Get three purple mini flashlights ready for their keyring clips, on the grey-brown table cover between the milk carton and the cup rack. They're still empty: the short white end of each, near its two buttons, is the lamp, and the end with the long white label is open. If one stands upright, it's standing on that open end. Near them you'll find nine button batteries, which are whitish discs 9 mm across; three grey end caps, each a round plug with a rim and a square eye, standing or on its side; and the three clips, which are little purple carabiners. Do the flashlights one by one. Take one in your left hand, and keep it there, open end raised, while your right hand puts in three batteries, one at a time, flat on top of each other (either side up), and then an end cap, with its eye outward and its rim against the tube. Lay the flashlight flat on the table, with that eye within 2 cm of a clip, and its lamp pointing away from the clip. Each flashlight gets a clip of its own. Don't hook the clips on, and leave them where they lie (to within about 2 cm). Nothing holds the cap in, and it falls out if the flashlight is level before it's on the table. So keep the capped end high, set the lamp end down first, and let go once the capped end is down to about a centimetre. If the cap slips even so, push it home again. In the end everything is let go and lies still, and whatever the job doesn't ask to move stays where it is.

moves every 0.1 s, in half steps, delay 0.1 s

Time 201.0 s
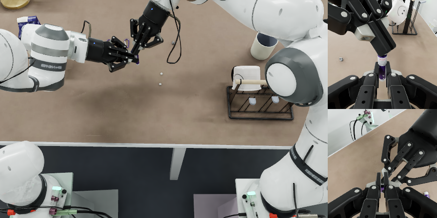C566 R480705393450566444425500567008e581629337 L482716395592540505505500400012e406613302

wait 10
R497500504
R499500506
R499500506
R499500506
R499500506
R497500506
R497500506
R497498504
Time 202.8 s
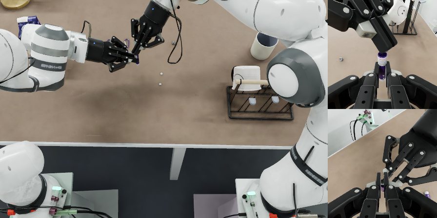C566 R480704393450566444426500567008e581628336 L482716395592540505505500400012e406613302

hold
hold
hold
hold
hold
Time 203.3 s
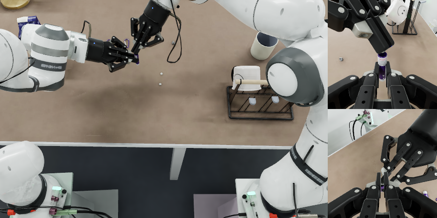C566 R480704393449566444426499567008e581629337 L482716395592540505505500400012e406613302

hold
hold
hold
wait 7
R502502500500500500522
R502502500500500500522
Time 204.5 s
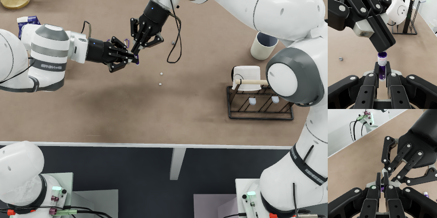C566 R480704393449566444425499567008e581629336 L482716395591540505505500400012e406613302

R502502500500500500522
R502502500500500500510
hold
hold
hold
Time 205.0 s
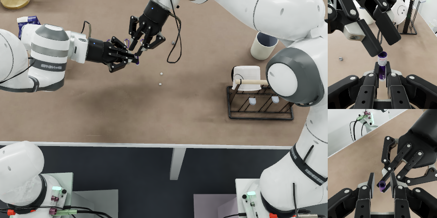C566 R480704393449566444426500567030e582629337 L482716395591540505505500400012e406613302

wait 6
R510498512
R523494523
R543504538
R560516549
R550518543
R546542529
R540562514
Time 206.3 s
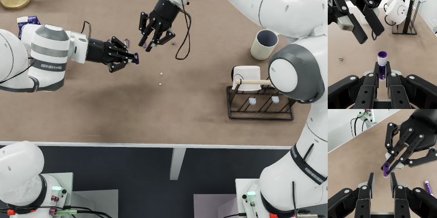C566 R488706399448565444427500568030e584630338 L482716395591540505505500400012e406613302

R542578502
R545590496
R547594495
R549596495505498497500
R537570495505498497500
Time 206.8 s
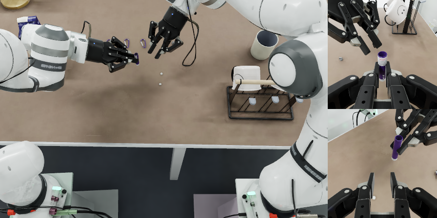C566 R496719400448563443426500567030e585632341 L482716395591540505505500400012e406613302

R531572496507498497500
R525574497507498497500
R521572497507498495500
R515570496507498495500
R508564499507498497500
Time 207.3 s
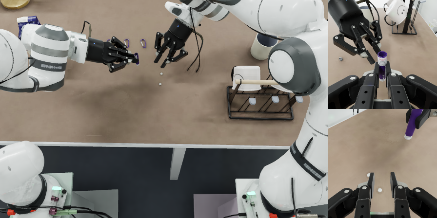C566 R500732398448563442426500567030e586634344 L482716395591540505505500400012e406613302

R504556501507498497500
R504540501507498497500
R504534501507498497500
R504532501507498497500
R504530501507498497500
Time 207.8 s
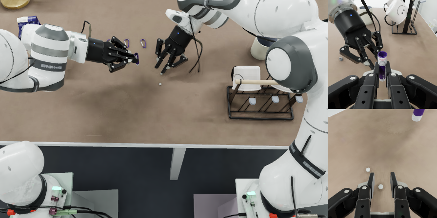C566 R500740398448563443426500568030e586636346 L482716395591540505505500400012e406613301

R504530501507498495500
R504530501507498495500
R506532499507496497500
R506532499507496497500
R506526499507496497500
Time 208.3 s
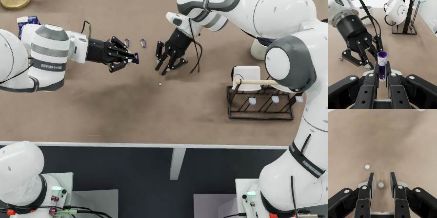C566 R500743398447563443426500568030e586637347 L482716395591540505505500400012e406613301

R506520501505496495500
R506514501507498495500
R506512503507498495500
R504510503507498495500
R504510503507498495500
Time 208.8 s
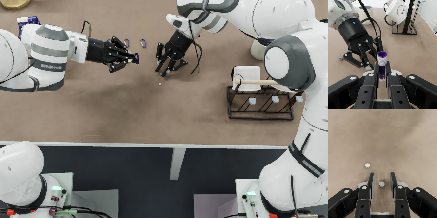C566 R501745398448563443426500568030e586638348 L482716395591540505505500400012e406613301

R502508500505498497500
R502504498
hold
hold
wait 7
R502502498500500498471
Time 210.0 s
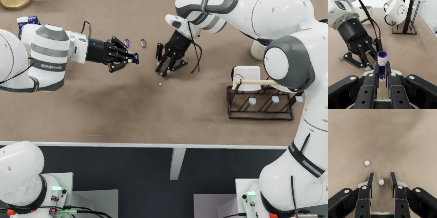C566 R501746398449565444426499567030e585638347 L482716395591540505505500400012e406613301

R500500500500500500471
R500500500500500500472
R498502500498500500488
R498502500498500500493
R498502500498500500493
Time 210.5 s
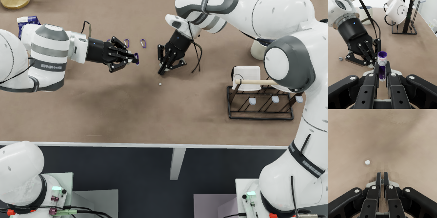C566 R501746398450566444425499567008e585637347 L482716395591540505505500400012e406613301

R498502500498500500493
hold
R498486500
R496470499
R488430502
R479388505
R464352511
R455330516
R451326517
R449330517
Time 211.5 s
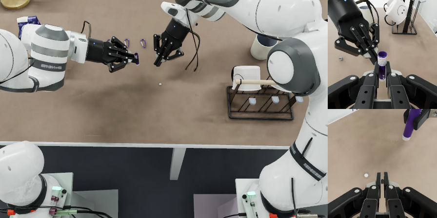C566 R497728399450566444425500566008e585633343 L482716395591540505505500400012e406613301

R449336519
R449340519
R451364503
R456386486
R454426467
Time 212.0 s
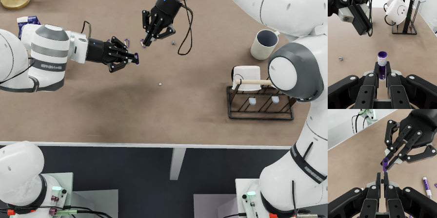C566 R489702401450567445425500566008e584630339 L482716395591540505505500400012e406613301

R454456455
R458480456
R463498462495502503493
R475496474497504506493
R484500486497506506493
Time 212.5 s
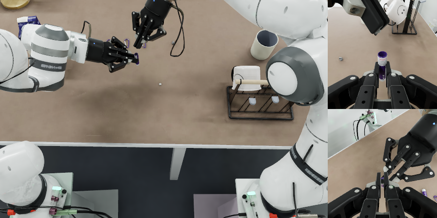C566 R482700395452567443424501565008e582629337 L482716395591540505505500400012e406613301

R489498490497506506493
R491492493497506506493
R491492495497504508493
R491490495499504508493
R490492497499504508493
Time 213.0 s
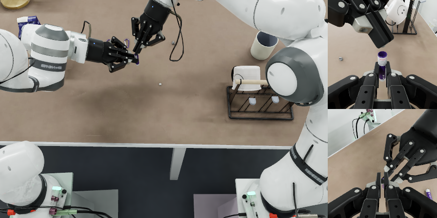C566 R482704393453568444425502566008e581629337 L482716395591540505505500400012e406613301

R490492497499502508493
R490492497499502510493
R488490498499502510493
R488490498499502510493
R488486498499500510493
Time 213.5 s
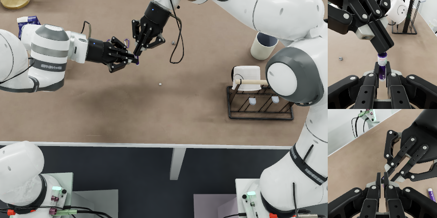C566 R482706393453568444425503566008e581629337 L482717395591540505505500400012e406613301

R488484498499500510493 L502498502
R488484500499500510493 L502496502
R488484500499502510493 L502496502
R488484500499502510493 L502496502
R488484498499502510493 L502496502
R492486499499500506493 L502498502
R498490500
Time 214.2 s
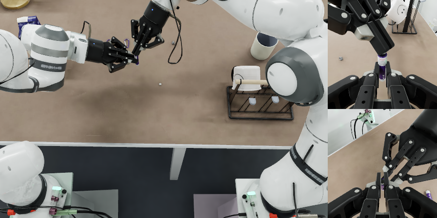C566 R480706393450566444425501566008e581629337 L482717395591541505505500400012e406613301

R500492500
R502494500
R502494500
R504494501
R504496501
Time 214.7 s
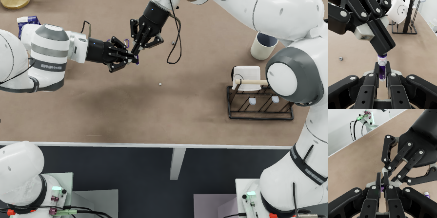C566 R480705393450566444425500566008e581629337 L482716395591541505505500400012e407613301

hold
hold
hold
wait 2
R500500498498500500522
R500500498498500500522
